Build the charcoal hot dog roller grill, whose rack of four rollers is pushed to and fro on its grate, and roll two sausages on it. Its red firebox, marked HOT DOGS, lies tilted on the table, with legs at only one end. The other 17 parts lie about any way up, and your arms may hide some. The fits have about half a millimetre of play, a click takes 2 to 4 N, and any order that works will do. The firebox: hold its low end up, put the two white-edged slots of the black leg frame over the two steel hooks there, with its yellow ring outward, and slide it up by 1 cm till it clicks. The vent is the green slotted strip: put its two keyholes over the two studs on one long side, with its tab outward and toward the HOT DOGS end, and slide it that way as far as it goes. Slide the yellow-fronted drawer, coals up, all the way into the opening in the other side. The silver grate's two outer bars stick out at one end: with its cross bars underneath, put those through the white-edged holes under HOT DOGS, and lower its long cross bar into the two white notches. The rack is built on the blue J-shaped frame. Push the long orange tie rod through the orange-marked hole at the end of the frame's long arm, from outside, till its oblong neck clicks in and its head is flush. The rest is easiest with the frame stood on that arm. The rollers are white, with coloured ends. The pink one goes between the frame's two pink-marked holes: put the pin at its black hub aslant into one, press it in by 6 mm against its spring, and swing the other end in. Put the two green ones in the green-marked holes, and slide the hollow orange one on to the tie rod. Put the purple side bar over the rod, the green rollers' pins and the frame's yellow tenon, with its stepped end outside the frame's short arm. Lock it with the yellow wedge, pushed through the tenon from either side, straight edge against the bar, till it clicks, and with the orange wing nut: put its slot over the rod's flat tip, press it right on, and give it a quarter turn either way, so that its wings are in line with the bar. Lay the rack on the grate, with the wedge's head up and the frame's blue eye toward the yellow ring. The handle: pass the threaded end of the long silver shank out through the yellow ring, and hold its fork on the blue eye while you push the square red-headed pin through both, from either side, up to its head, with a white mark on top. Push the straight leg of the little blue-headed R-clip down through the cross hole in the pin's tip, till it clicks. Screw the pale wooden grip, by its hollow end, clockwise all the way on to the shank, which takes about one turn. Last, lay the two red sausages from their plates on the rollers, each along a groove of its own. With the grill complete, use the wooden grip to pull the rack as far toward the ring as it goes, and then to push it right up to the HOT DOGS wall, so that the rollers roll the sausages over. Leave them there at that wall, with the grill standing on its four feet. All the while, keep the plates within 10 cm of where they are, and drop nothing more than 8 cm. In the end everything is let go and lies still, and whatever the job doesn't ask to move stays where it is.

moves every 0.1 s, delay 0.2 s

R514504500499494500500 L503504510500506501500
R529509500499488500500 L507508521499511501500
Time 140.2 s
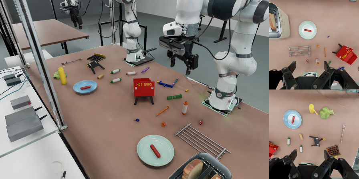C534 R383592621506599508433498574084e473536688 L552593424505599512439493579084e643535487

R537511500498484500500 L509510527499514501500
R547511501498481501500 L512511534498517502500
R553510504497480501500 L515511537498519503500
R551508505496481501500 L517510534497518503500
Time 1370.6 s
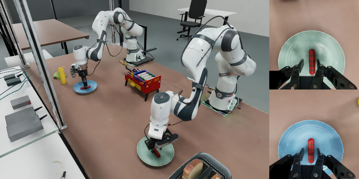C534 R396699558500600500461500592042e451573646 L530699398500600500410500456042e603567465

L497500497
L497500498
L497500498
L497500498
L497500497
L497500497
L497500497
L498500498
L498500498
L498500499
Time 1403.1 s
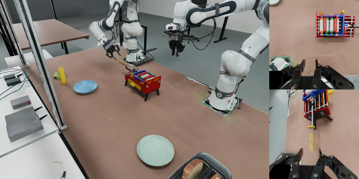C534 R463655616558582502429551451050e486533693 L575620543500600500441500581032e688538503

R503500488
R503500488
R503500488
R502501490
R500501492
R499501494
R498500496
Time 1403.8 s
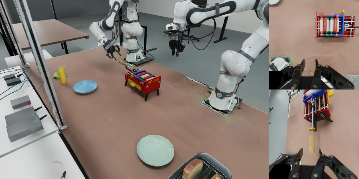C534 R464655614559581501430551450050e486533693 L575620543500600500441500581032e688538503

R499499497
R499499498
R499498499
R500498499
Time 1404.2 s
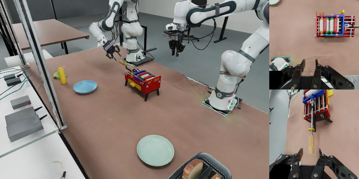C534 R464656613559581501430552450050e485533692 L575620543500600500441500581032e688538503

hold
R505507500
R510514501
R510515501
R512518503500500500500
R512517505
R512515505499501501500
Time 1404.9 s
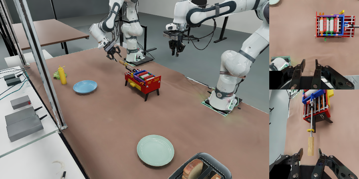C534 R466658612559581501431552450050e484533691 L575620543500600500441500581032e688538503

R509511506
R508509506
R507508506
R508508505
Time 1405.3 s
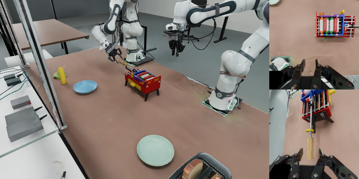C534 R469662612559581501430552450050e484533689 L575620543500600500441500581032e688538503

R507506505
R506507505
R506507504
R505507504
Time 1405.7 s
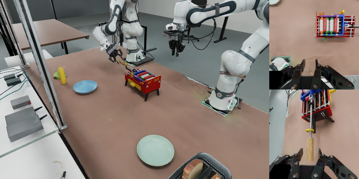C534 R470664612559581500430551450050e484533689 L575620543500600500441500581032e688538503

R505506504
R504505504
R504503504
R503503504
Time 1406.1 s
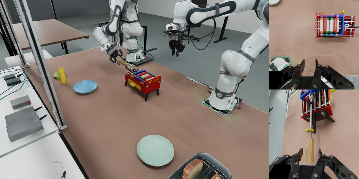C534 R471665612559581500430551450050e484533689 L575620543500600500441500581032e688538503

R503502504
R502502504
R502502504
R502502504
R502502504
R502502504
R502502504
R502501503
R502499502
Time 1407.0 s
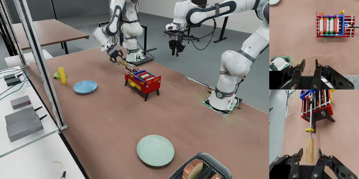C534 R471666613559581500430551450050e484533689 L575620543500600500441500581032e688538503

R501498501
R501497501
R500497500
R500497500
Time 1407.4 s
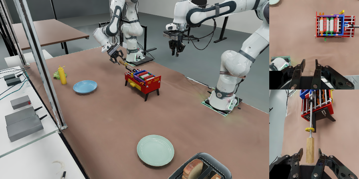C534 R472667613559581500430551450050e484533689 L575620543500600500441500581032e688538503

R500497500
R500497500
R500497501
R500497501
R500497501
R500497501
R500497501
R500497501
R500497501
R500497501
R501498501
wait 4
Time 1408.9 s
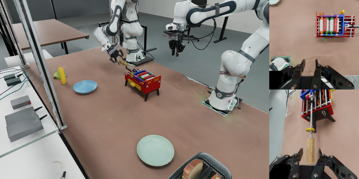C534 R471666613558581500430551450050e485533690 L575620543500600500441500581032e688538503

R500501500500500500460
R500500500500500500460
R500500500500500500460
R500500500500500500466
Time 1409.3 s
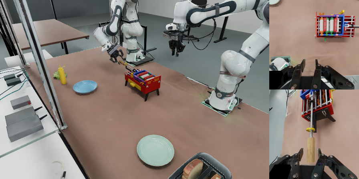C534 R472666614558581500430551450042e485533690 L575620543500600500441500581032e688538503

R500500500500500500476
R500500500500500500476
R500500500500500500476
hold
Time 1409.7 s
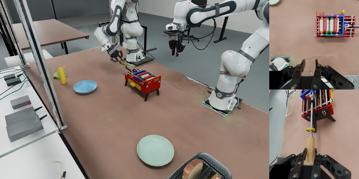C534 R472666614558581500430551450025e485533690 L575620543500600500441500581032e688538503

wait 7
R498500502
R496499505
R493499509
R490498513
R487498517
R484498520
R483498522
R482497523502499501490
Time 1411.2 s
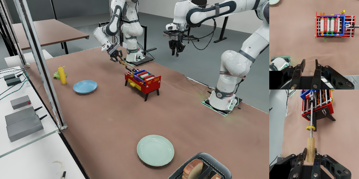C534 R471666615559581499430550450025e485533691 L575620543500600500441500581032e688538503

R481497524
R481496525503499501490
R481496525
R481496525
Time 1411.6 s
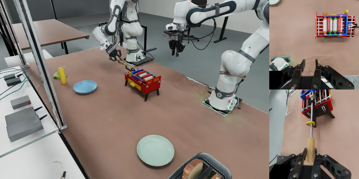C534 R468666619559581498429550450025e485533692 L575620543500600500441500581032e688538503

R481496525
R481496525503499501490
R481496525503499501490
R481496525503499501490
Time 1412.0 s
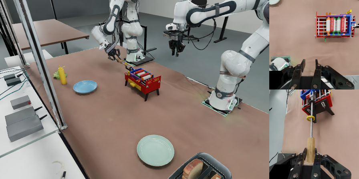C534 R464666624558581499429550451025e485533694 L575620543500600500441500581032e688538503

R482496525503499501490
R482496524503499501490
R483496523503499501490
R484495523503498501490
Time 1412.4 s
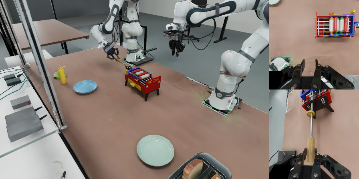C534 R461665628558581499429550451025e486532695 L575620543500600500441500581032e688538503

R485495521503498501490
R486496520503499501490
R487496518503499501490
R488496517503499501490
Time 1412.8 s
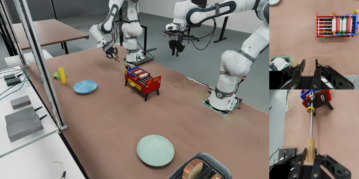C534 R459665631558582500429550451025e486532696 L575620543500600500441500581032e688538503

R489496516503499501490
R489496516503498501490
R489496516503499501490
R489496516503499501490
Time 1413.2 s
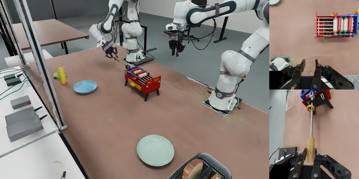C534 R458665633557582500428550451025e486532697 L575620543500600500441500581032e688538503

R489496516503499501490
R489496516503499501490
R490496515503498501490
R490496515503498501490
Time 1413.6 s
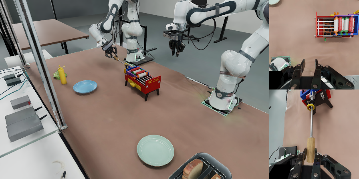C534 R457664634557582500428550452025e486532697 L575620543500600500441500581032e688538503

R491497514502499501490
R491497513
R492497513
R492497512
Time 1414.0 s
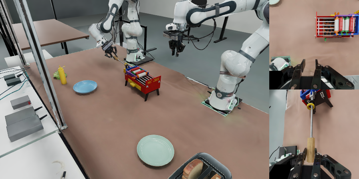C534 R456664634557582500428550452025e486532698 L575620543500600500441500581032e688538503

R492497512502498501490
R492497512502498501490
R492497512502498501490
R492497512502498501490
R492497512502498501490
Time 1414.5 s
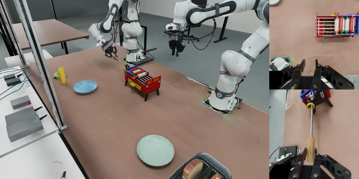C534 R456664635557582500428550452025e487532698 L575620543500600500441500581032e688538503

R493497510
R496498507
R498499503
hold
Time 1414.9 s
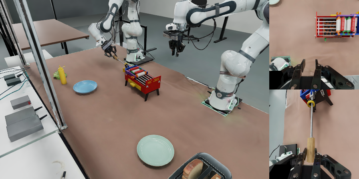C534 R454664637556583502428550452025e487532699 L575620543500600500441500581032e688538503

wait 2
R501502499
R503503497500499498490
R505504493
R508506490
R511506485499500498490
R514507481499500497490
